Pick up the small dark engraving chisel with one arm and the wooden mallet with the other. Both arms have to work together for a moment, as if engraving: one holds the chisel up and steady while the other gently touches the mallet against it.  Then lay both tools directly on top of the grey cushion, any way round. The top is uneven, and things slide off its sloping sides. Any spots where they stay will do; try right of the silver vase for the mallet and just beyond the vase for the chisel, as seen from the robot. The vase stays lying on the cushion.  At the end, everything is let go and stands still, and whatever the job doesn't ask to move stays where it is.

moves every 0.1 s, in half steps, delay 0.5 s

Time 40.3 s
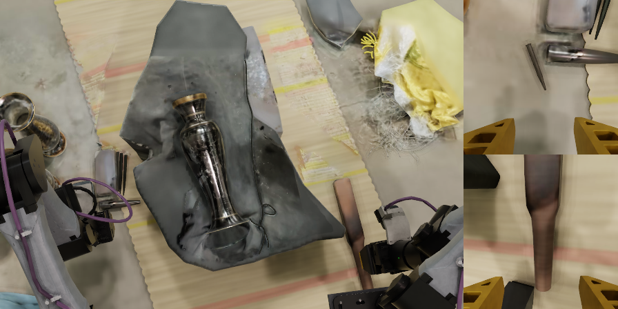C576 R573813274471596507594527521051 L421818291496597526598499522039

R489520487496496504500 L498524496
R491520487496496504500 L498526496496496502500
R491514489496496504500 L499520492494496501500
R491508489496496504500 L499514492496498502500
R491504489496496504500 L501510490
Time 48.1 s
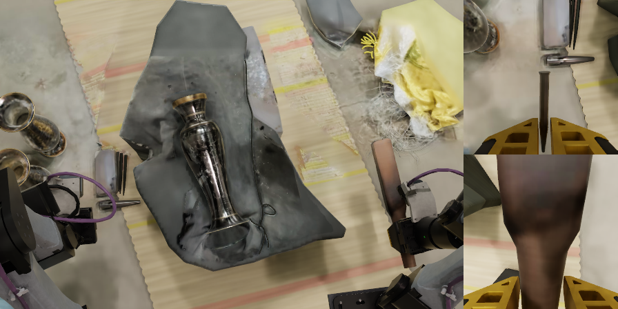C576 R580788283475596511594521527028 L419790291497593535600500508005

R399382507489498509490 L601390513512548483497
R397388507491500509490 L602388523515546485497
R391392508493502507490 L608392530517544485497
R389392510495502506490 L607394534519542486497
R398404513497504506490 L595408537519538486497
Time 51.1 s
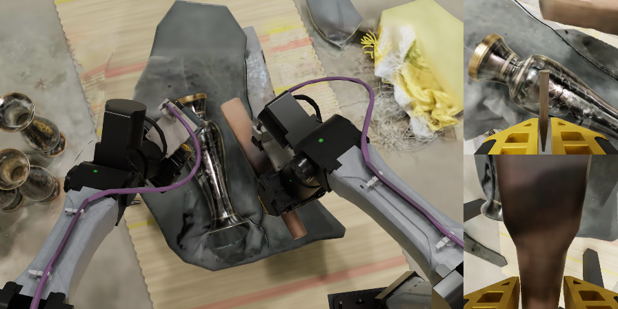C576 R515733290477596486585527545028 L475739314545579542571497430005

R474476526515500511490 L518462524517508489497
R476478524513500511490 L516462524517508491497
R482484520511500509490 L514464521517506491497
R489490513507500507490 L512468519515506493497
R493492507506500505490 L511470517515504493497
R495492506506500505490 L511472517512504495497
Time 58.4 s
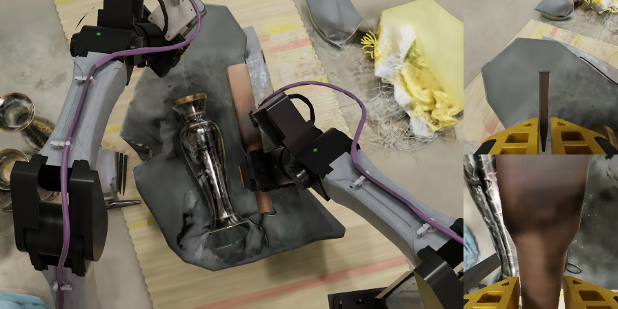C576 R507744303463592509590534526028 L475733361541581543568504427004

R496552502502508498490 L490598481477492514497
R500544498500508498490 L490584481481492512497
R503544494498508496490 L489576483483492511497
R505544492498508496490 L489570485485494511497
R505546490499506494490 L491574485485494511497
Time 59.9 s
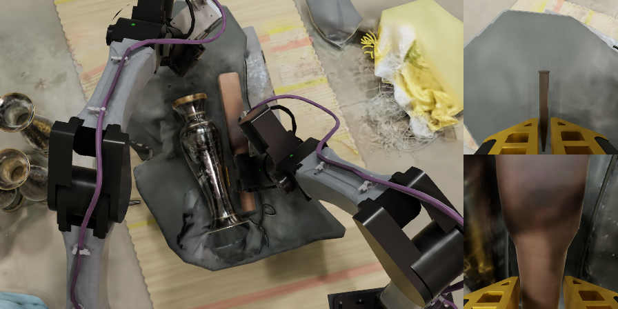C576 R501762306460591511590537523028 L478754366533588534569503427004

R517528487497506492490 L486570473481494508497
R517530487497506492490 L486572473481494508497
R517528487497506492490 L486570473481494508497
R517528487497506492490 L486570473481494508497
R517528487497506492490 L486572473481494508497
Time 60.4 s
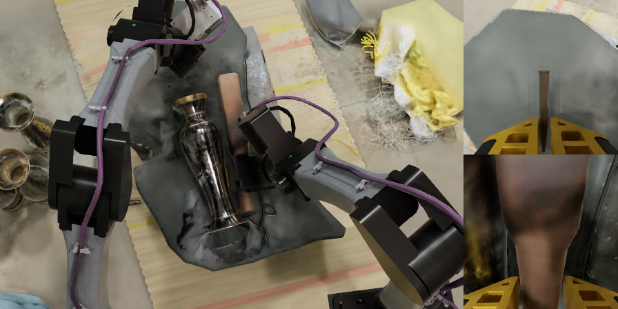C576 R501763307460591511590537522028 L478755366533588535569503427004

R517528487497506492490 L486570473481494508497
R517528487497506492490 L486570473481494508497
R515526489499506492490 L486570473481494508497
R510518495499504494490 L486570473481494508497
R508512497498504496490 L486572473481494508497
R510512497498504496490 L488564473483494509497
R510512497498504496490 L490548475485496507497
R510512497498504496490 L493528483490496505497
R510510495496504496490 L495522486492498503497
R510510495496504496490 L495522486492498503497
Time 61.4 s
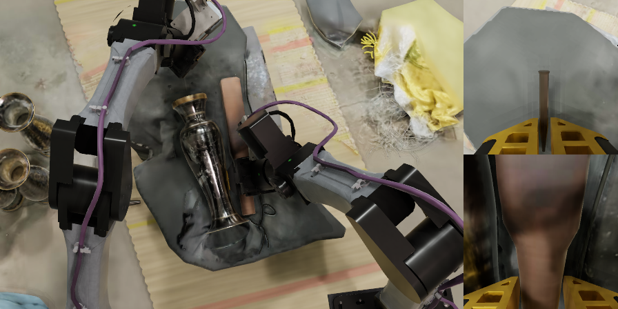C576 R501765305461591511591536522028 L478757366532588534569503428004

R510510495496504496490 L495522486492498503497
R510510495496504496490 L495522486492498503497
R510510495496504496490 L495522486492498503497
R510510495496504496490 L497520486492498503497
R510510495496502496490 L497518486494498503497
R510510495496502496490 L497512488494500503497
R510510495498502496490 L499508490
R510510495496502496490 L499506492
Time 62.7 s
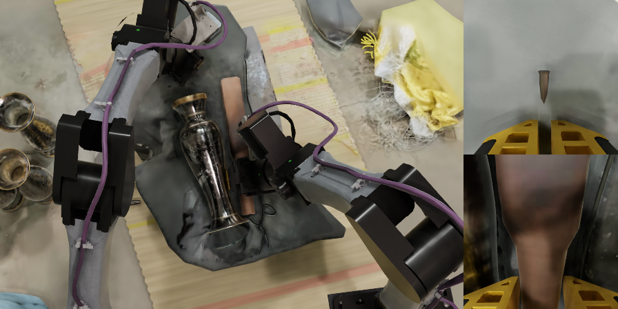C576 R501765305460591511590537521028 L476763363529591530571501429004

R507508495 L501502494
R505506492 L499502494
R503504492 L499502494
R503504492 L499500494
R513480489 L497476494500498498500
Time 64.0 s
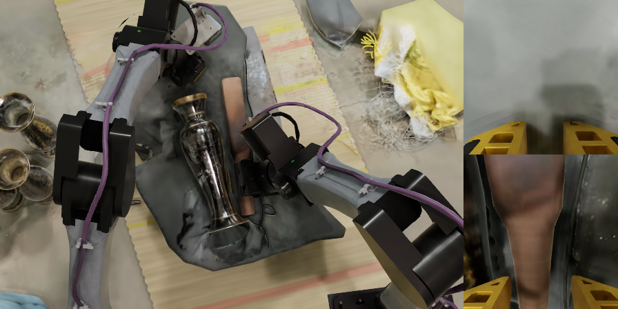C576 R504762304464593511592534519040 L476763362528592528572499431020

R573388517515502471500 L440380450511490487500
R569404512513502471500 L449384459515492487500
R556440499506500476500 L472416473513496489500
R541462492501498484500 L489444483509500491500
R529472491501496490500 L499462492507502491500
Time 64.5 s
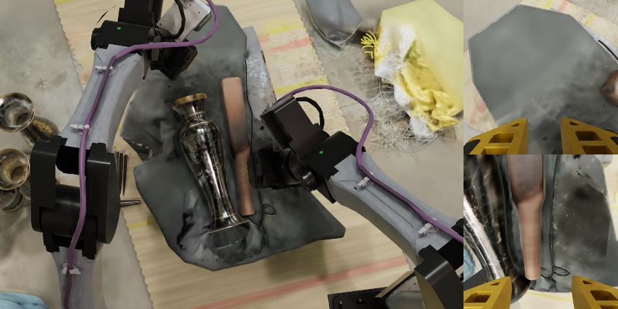C576 R512743305469594515594529517040 L472742359530588536577501436020

R518470496504496496500 L499466494505502492500
R514468501506496499500 L497464494505500492500
R510468503506496501500 L496462496507500493500
R510468503506496501500 L496462498507500493500
R510468503506496501500 L496462498507500493500
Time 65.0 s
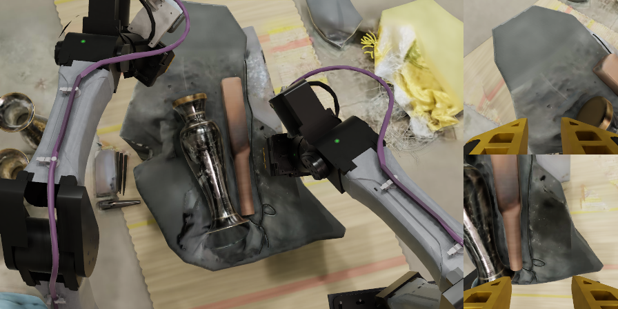C576 R519733308481596520598516515040 L465730353530586541580501440020

R510468503506498501500 L496462498507500493500
R510468503506498501500 L496462498507500493500
R508470503508498501500 L496462498507500495500
R506474503506498501500 L496464498507500495500
R506476503506498501500 L496466500506500497500
R506476501506496501500 L498472500506500497500
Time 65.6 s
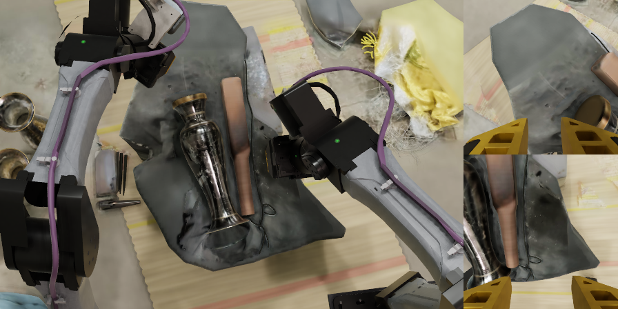C576 R520733307483597519598515516040 L465731353531586541580500440020

R506476503506496503500 L498476500506500497500
R504476502506498503500 L498476500506500499500
R504478502 L496476500506500499500
R504478500 L496476502506500499500
R504478500 L496476502506500499500
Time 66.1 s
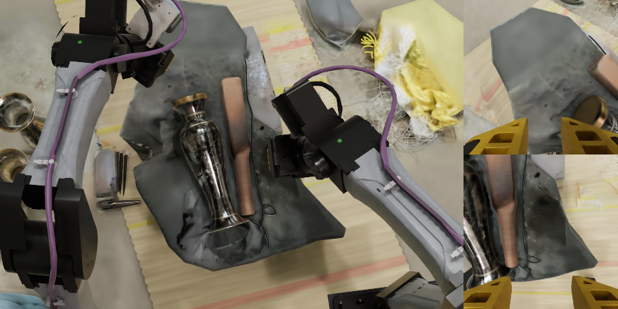C576 R521732307483597520598514515040 L465729353532585541580499440020

R504478500 L496476502506500499500
R504478500 L496476502506500499500
R504480500 L496476502506500499500
R504480500 L498478500
R504478500 L500486500
R504480500 L502494500
R504480500
R504478500
R504480500 L500504500
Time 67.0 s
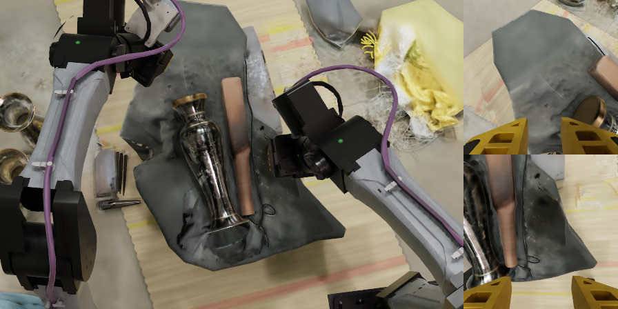C576 R521732308483596520598514516040 L465727353532585542580499440020

R504480500
R504478500
R504480500 L500504500
R504480500 L500504500
R504478500 L500504500
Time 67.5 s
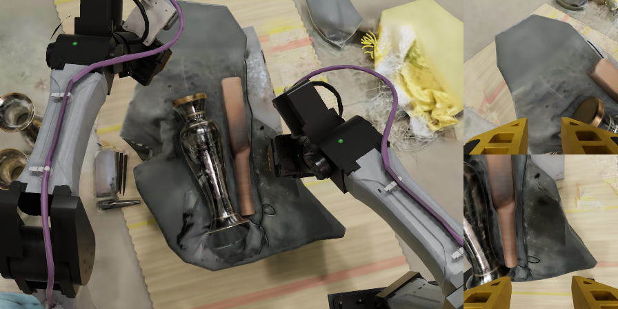C576 R521732308483596520598514516040 L465726353533584543580500440020

R504480500
R504478500
R504478500
R504480500
R504478500
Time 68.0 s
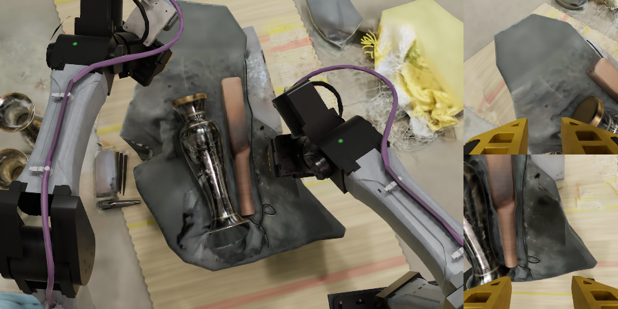C576 R521732308483596520598514516040 L465726353533584543580500440020

done
